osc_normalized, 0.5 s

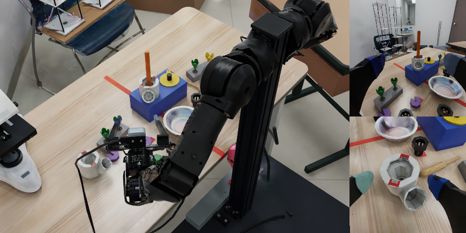R 196 -200 75, 32 83 -45, 93 -36 0, 83. L 233 208 230, 70 -67 24, -69 -72 -1, 89. Camera -372 735 1126, 45 -50 -74, -74 -67 0

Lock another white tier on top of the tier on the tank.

[0.024, 0.074, -0.071, -0.002, -0.002, 0.003, -0.66, 0.000, 0.000, 0.000, 0.000, 0.000, 0.000, -0.80]
